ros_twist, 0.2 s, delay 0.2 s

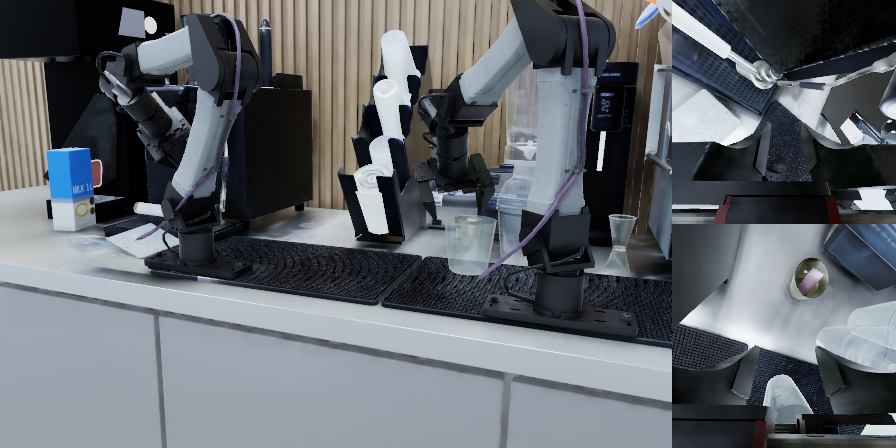R 299 -101 95, 63 10 -77, 37 -91 19, 86. L 171 452 185, 78 3 -62, 50 -63 59, 47. Camera -831 -329 306, 90 39 -21, 40 -92 0

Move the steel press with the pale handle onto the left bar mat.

right_twist: {linear: {x: 0.055, y: 0.011, z: -0.033}, angular: {x: 0.32, y: -0.48, z: -0.48}}
right_gripper: {position: 0.087}
left_twist: {linear: {x: -0.008, y: 0.122, z: -0.076}, angular: {x: -0.41, y: -0.16, z: 0.23}}
left_gripper: {position: 0.046}
